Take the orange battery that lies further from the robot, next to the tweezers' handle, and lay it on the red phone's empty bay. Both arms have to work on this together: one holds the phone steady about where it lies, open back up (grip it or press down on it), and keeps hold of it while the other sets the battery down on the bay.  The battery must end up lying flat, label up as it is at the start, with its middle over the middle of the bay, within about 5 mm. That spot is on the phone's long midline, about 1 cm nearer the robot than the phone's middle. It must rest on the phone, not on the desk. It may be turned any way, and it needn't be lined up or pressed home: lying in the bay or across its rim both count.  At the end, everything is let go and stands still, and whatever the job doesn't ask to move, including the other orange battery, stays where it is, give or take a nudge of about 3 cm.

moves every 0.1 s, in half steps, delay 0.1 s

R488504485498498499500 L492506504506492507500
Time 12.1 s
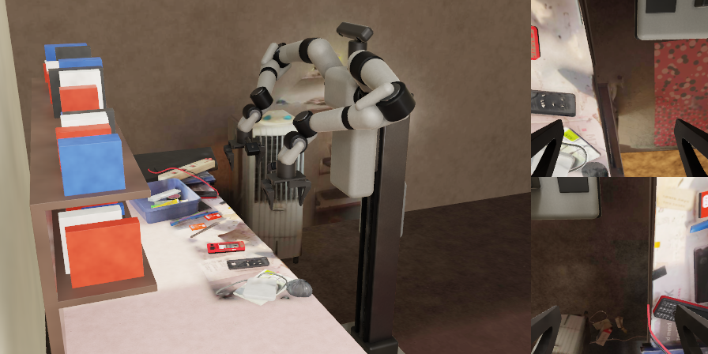C520 R483677744500600502406500467089e515589813 L517677659501600500594499533089e585589624

R479508471498496499500 L485512505512482515500
R465512451496494499493 L481520510515478516500
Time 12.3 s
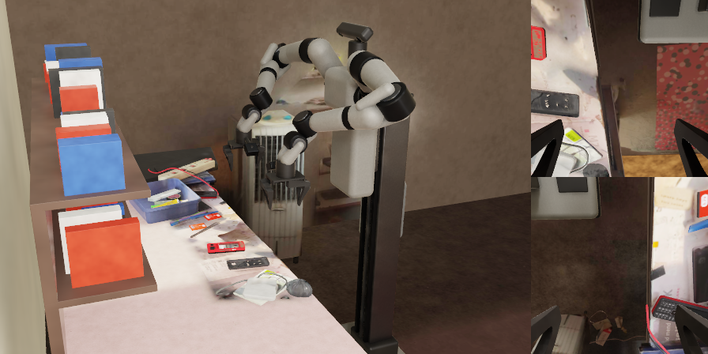C520 R482677744499600501406500467089e514589812 L515677659496600502593503536089e585589624

R462516439497492497494 L484528513516478514500e499514497
R465514449496494499500e465520462 L485524512513482511500e496506501
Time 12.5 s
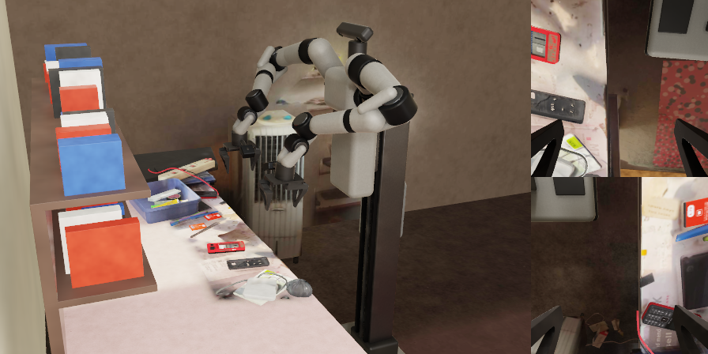C520 R478678739500600501406500465084e511592809 L512678660490599507590506543089e586591624

R472516449497494497500e469520461 L480522503511482510500
R465516445496494499500 L471520511513482516500
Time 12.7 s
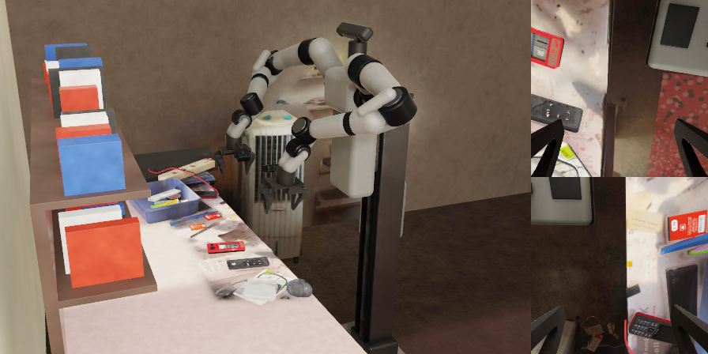C520 R475680734501600500407501464082e507595805 L511681661485598510587508549089e586592624

R463516444496494499500 L475526510513482516500
R464518440496494499494 L485532512515482512500
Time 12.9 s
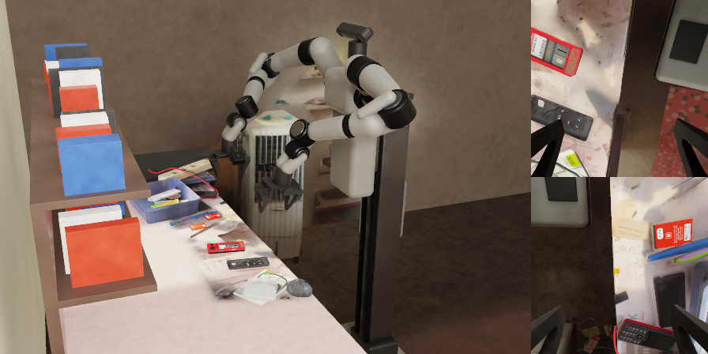C520 R470681729500600499407500462082e505597801 L507681662477596513583512555089e586594623

R466528443497494497494 L478530509514480514500e491516501
R471526445497494497500 L477528504513480511500e489512502
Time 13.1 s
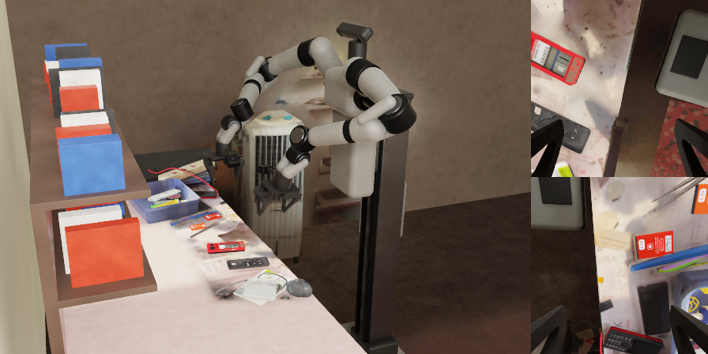C520 R466683724500600498408500461078e502600797 L505684663471594517579513560089e586597623

R471526445497494497500 L478526509513482511500
R467530443497494497500 L469522510513482517500
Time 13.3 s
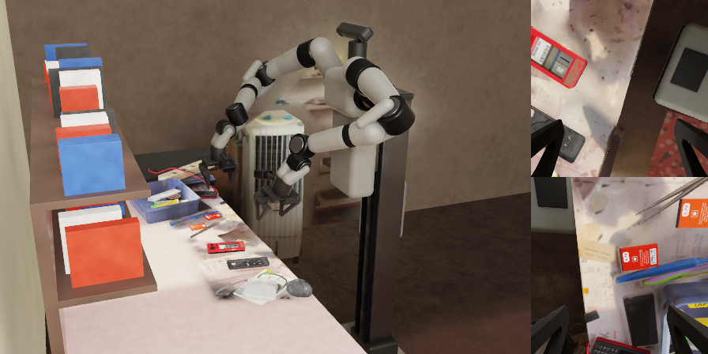C520 R462685719501600497409500459076e500603792 L503687663466592519574514566089e585598623

R469528446497494497500 L479530510514482514500
R473532445495494496493 L486534510515480512500
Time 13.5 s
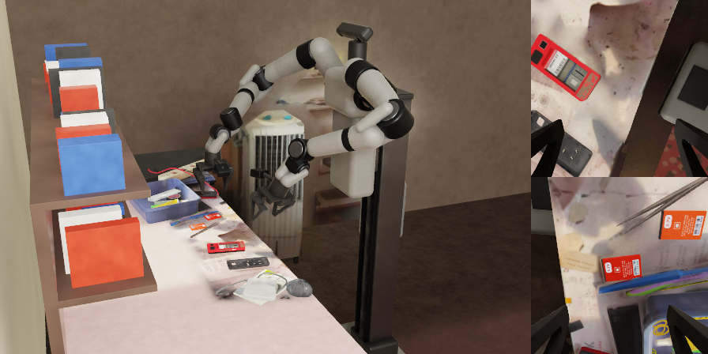C520 R458688714501600496409500458076e498606787 L499688664459589520569516571089e584601623

R471536445495494496493 L478530509514480514500
R473536452497496497500 L479530510512482513500
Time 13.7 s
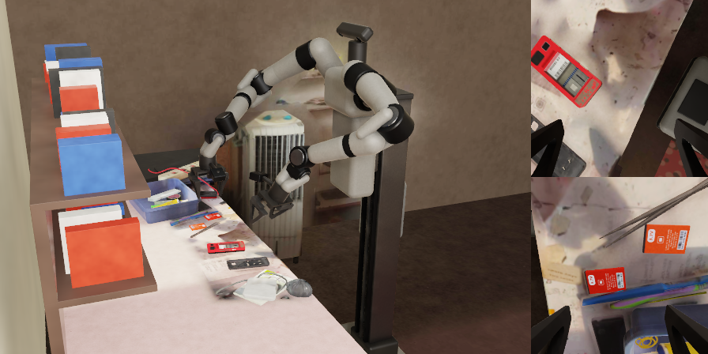C520 R454690709502600495410499456071e496609783 L497690665452585522563516576089e585604623

R482536455497494497500 L484528509513482511500
R487532461497494497500 L486522508513482511500
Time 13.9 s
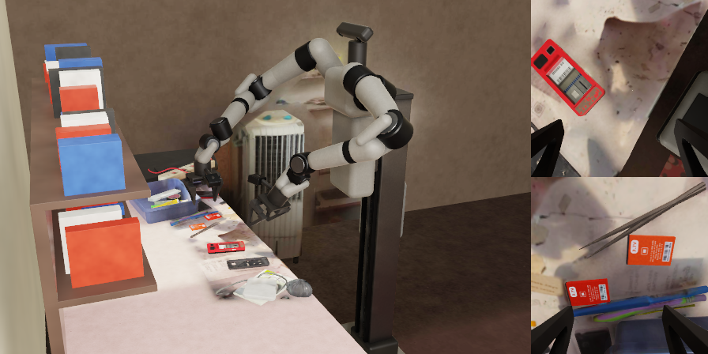C520 R451694705502600494411499455069e496612778 L495693666447582522558516580089e584607623

R489528471 L488520504511484510500
R492522476499498497500 L492520504510488508500
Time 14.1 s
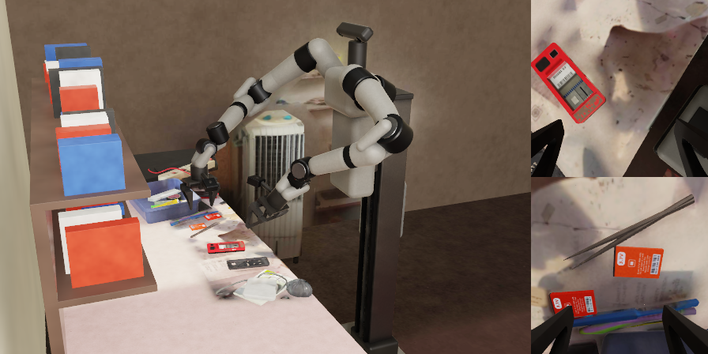C520 R448696702502600493412499453069e495614774 L493694667442578522552515584089e585610623

R497514484 L496514501505492504500
R500512487499496497500 L496512499505492504500
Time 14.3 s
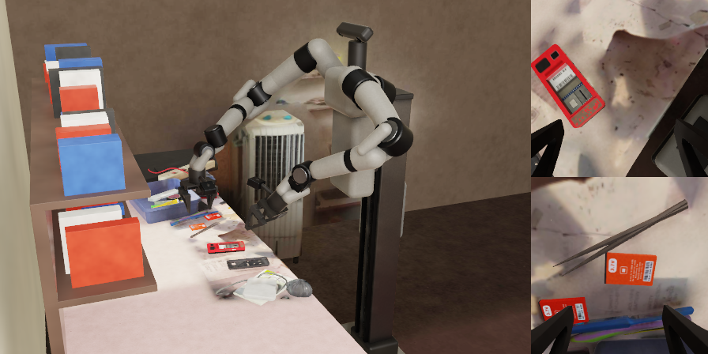C520 R447698700503600493412499453069e495616772 L493695667439576523549514586089e585612624

R498514489 L494510500508490507500
R498516489 L497512501509488505500
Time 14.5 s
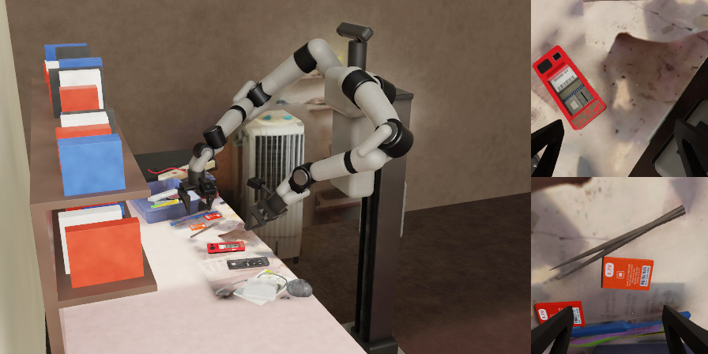C520 R447699699503600492412499452069e495616770 L492695667437574523547514587089e585613624

R500514487499498497500 L500514500506490502500
R502512490 L496510499505492504500
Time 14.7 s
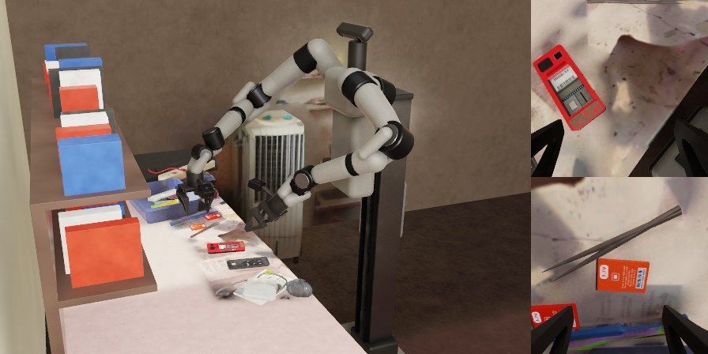C520 R446700698503600492413499452069e495617769 L492696667435572522544513589089e586615624

R498512493499498497500 L496508499505492504500
R498512493 L498510499507492505500
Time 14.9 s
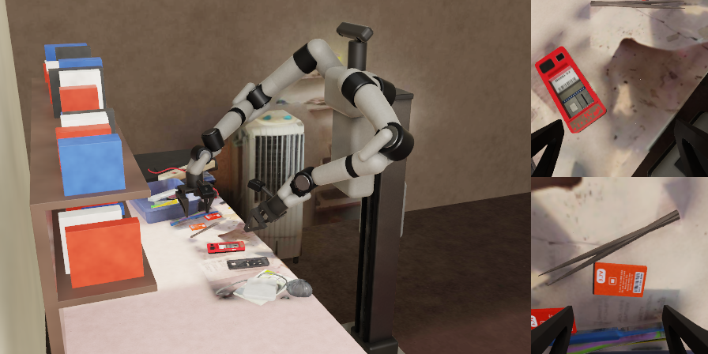C520 R445700697503600492413499451069e495618768 L491696667433571522542512590089e586616624

R501512492499498497500 L497510501506490507500
R505510493 L499510497503492503500e511526504
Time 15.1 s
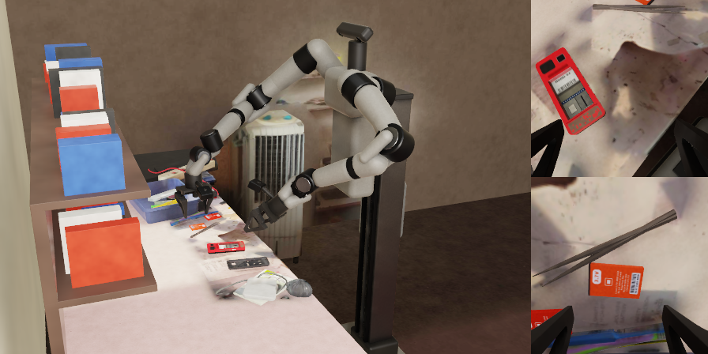C520 R445701697503600491413499451069e495618767 L491697667430568522539511591089e586617624

R506506496 L502510501e509520503
R503506499 L504506506
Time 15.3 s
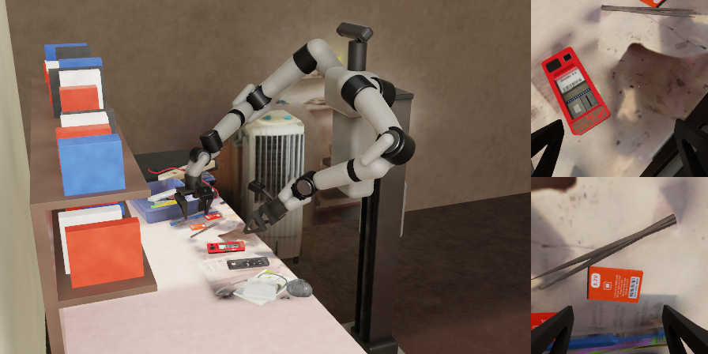C520 R445701696504600491413499450069e495618767 L489697666428567520536511593089e587619625

R503506499 L507506505
R503504499 L507508505
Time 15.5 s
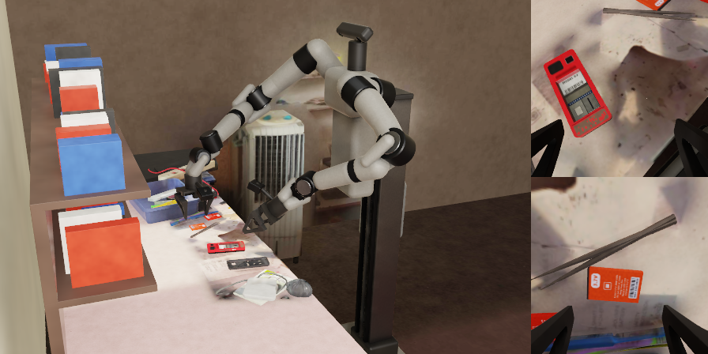C520 R445701696504600491413499450069e495618767 L489697666428567520536511593089e587619625

R505504498 L507506505
R504504499 L505506504
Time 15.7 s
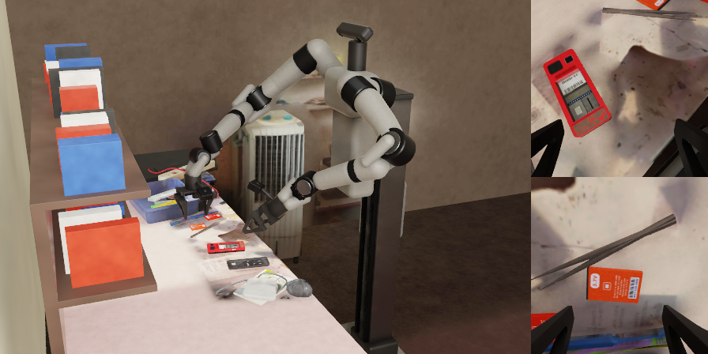C520 R445702696504600491413499450069e495619767 L489697666428567520536511593089e587619625

L503504503
hold
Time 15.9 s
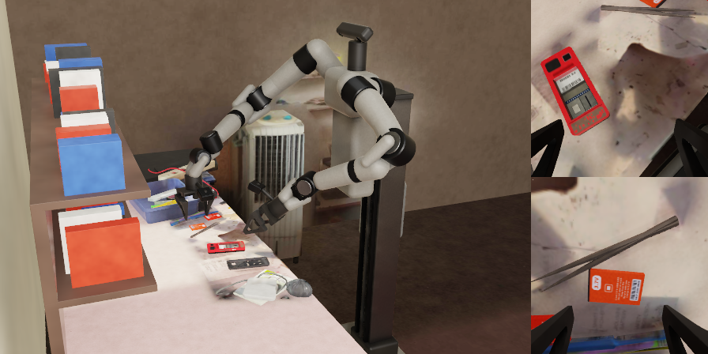C520 R445702696504600491413499450069e495619767 L490697667429567520536511593089e587619625

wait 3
R503510499 L485510505504494506500
R506522496 L473518509509488510500
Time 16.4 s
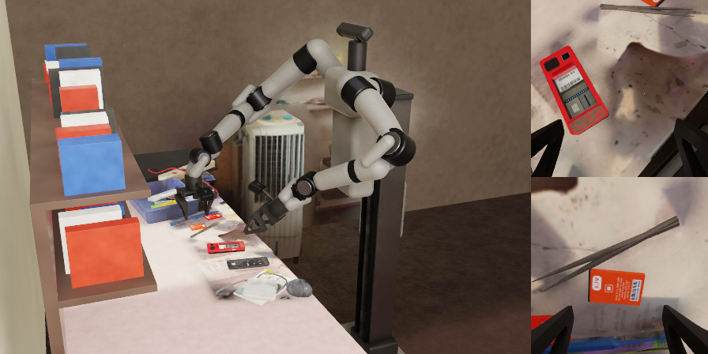C520 R445702696504600491413499450069e495619766 L490698667429567520536511593089e587620625

R508528496 L471528509512484513500
R506526496 L477526500508484514500
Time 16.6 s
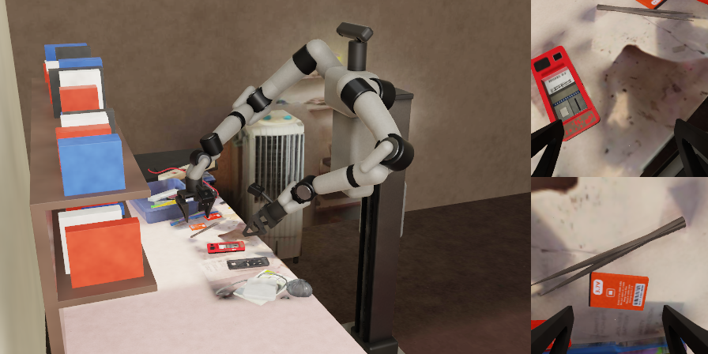C520 R446705696505600492413501450069e496620766 L488701669426564520533508594089e587624626

R499516497 L486520497505488510500
R497512497 L492516497505490508500e517540517
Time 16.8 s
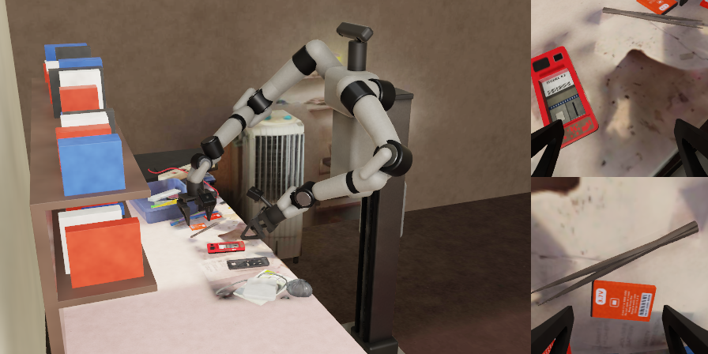C520 R447707696506600492413501450069e496621765 L487704670423561519528506596089e587629628

R498510495 L491512490505490510500e522540516
R497510497 L500516500506492507500
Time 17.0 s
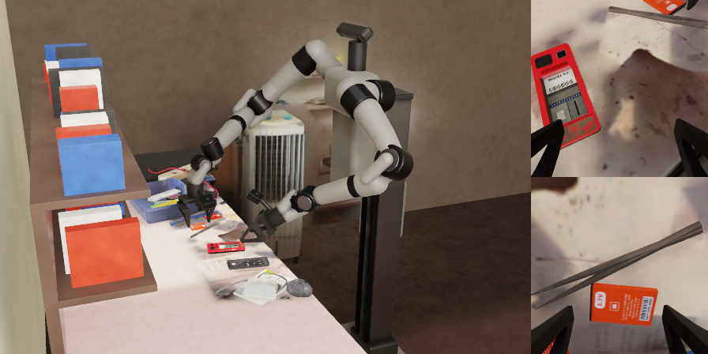C520 R447708696506600492413501450069e496622765 L485705668420558516524507597089e588632630

R499510497 L502514505507494505500
R496504499 L497506497502496505500
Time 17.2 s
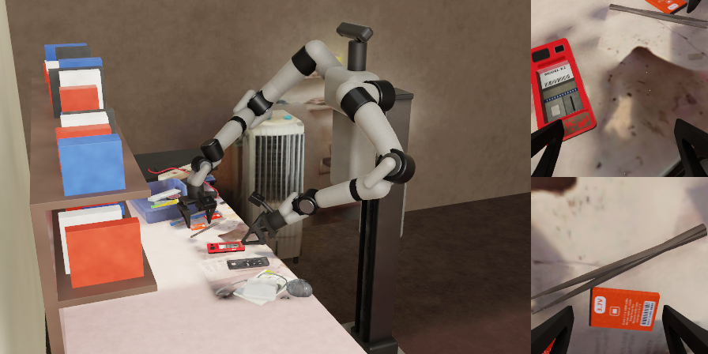C520 R447709696506600492414501450069e496623764 L486706670419556516522504597089e590635631

R497504497 L498508493502494505500e519524513
R495504496 L501512492504490506500e524532517
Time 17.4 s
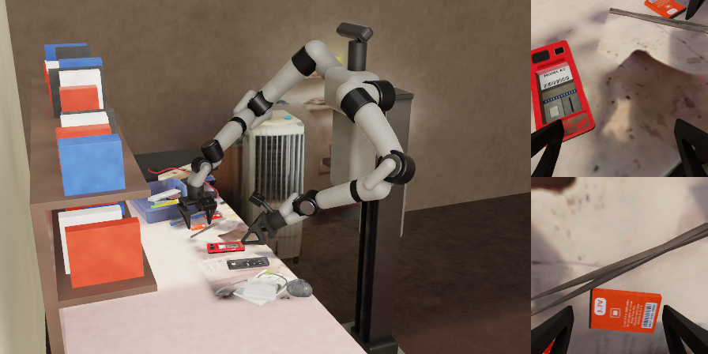C520 R447710696506600492413501450069e496623764 L485706669417554515521504598089e591636632

R497508497 L506516500507490505500
R497506497 L508514503506494502500
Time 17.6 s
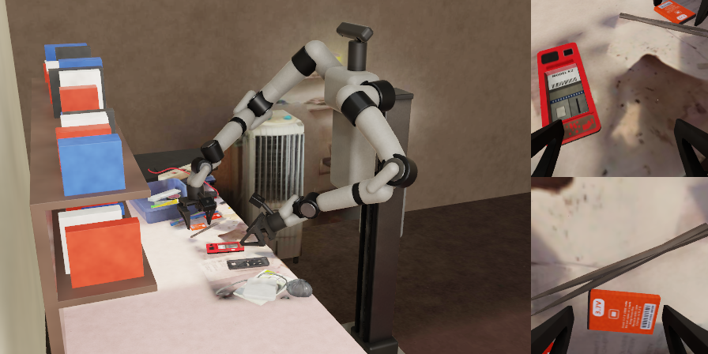C520 R447710696506600492413501450069e496623764 L485706668415551513518504598089e592639633

R499506497 L508516501506496502500
R501508498 L509518499506494502500e525528520
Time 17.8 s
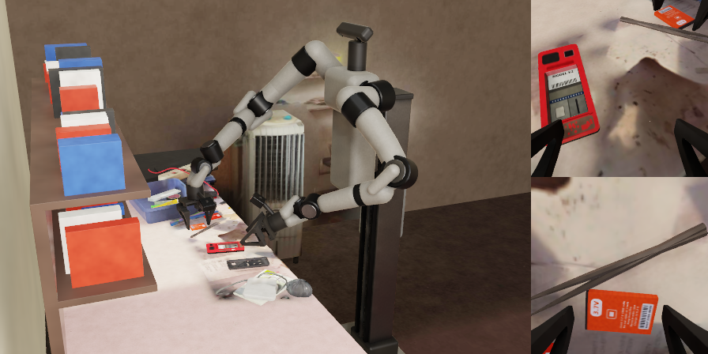C520 R447710696505600492413501450069e496623764 L485706669414549513516502599089e593640634

R500508500497500501475 L509518499e521524518
R500508500497500501475 L514520503502498494500
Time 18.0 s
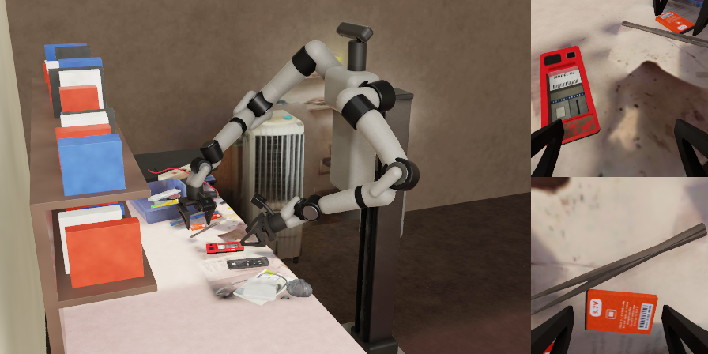C520 R446710696505599491413500450063e497623764 L484706668412547512514501599089e595642635

R504506501500500500487 L510518502500500494500
R504506501500500500493 L510518502500500494500
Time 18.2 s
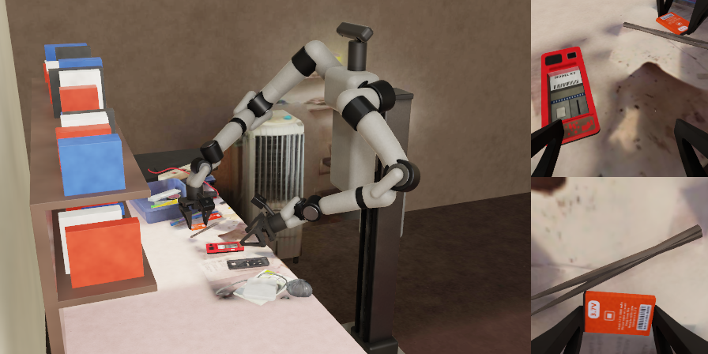C520 R446710695505599491414499450052e497623764 L484706668412547512514501599089e596643636

R504506501500500500493 L511518500500500494500
R502506501500500500493 L513518500500500494500
R502506501 L511518500502500494500
R503506503 L510516502
R503506503 L510518502502500494500
R503506503 L511518500502500494500
R504506501 L511518500502500494500
R502506501 L510518502502500494500
R502506501 L510518502502500494500
R503506503 L510518502502500494500
R503506503 L511518500502500494500
R503506503 L511518500502500494500
R502506501 L511518500502500494500
R503506499 L510518502502500494500
R503506503 L510518502502500494500
R503496503 L511518500502500494500
R503486503 L511518500502500494500
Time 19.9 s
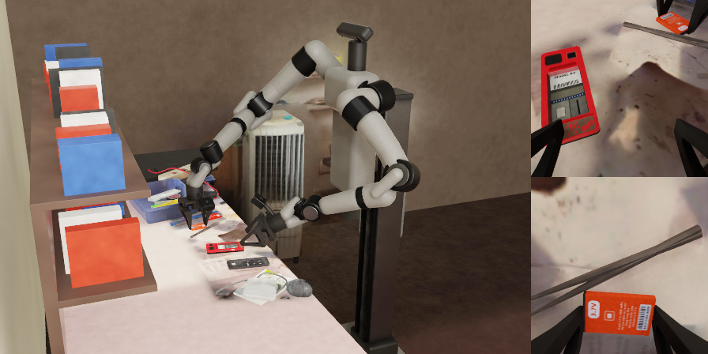C520 R446710695505599491414499450052e497623764 L484706668412547512514501599089e596643636

R517468476500492500490 L511518500502500494500
R535456457502484501490 L510518502502500494500
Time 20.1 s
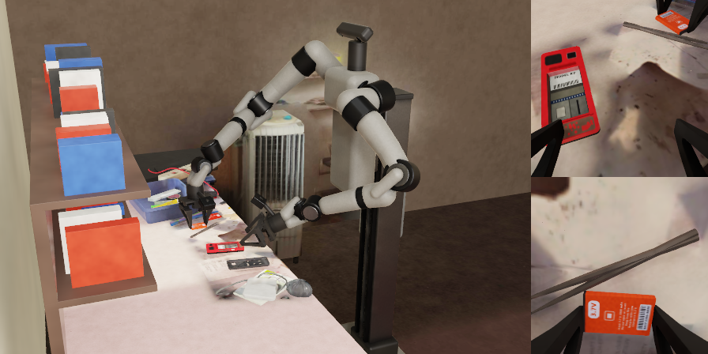C520 R446709695505599490414499449052e497623764 L484706668412547512514501599089e596643636

R540460438500480500490 L510518502502500494500
R543470428498480499490 L510518502502500494500
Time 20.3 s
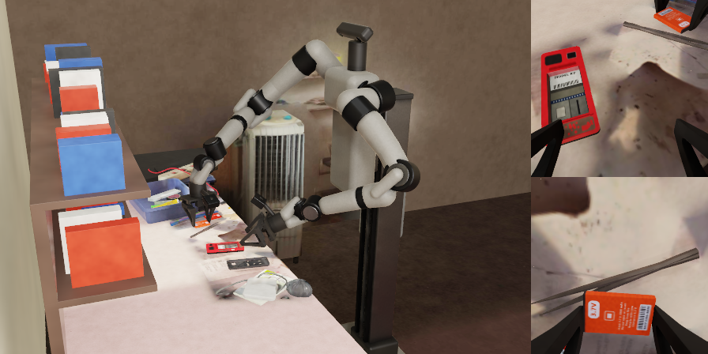C520 R449707693505600492416500446052e496622764 L484706668412547512514501599089e596643636

R536486449500484500490 L511518500502500494500
R535494455501484503490 L511518500500500494500
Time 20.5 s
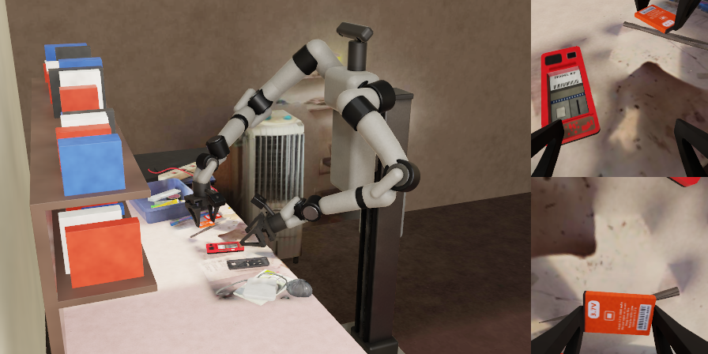C520 R455703684507599491421500439052e496621760 L484706668412547512514501599089e596643636

R536494447501484503490 L511518500502500494500
R532494454500486500490 L511518500502500494500
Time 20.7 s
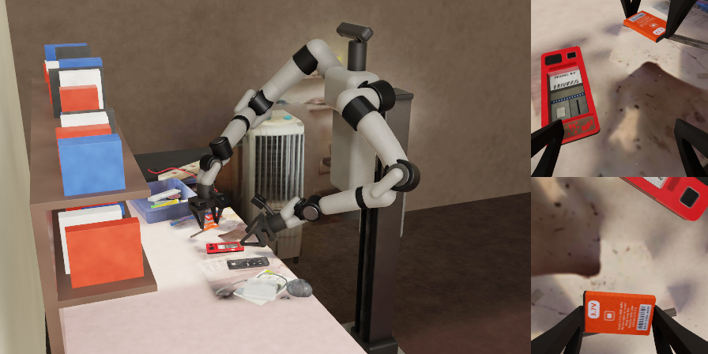C520 R458703680507599492423500436052e496621758 L484706668412547512514501599089e596643636

R536492447500484500490 L510518502502500494500
R537496445501484503490 L510518502502500494500
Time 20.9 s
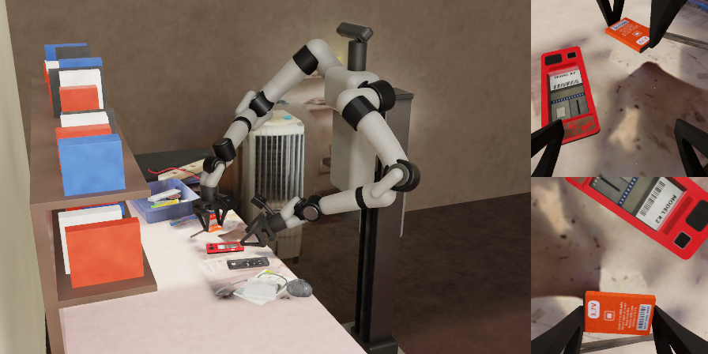C520 R462702674508599492427500432052e497621754 L484706668412547512514501599089e596643636

R534500455501486503490 L511518500502500494500
R534498453500484500490 L511518500500500494500
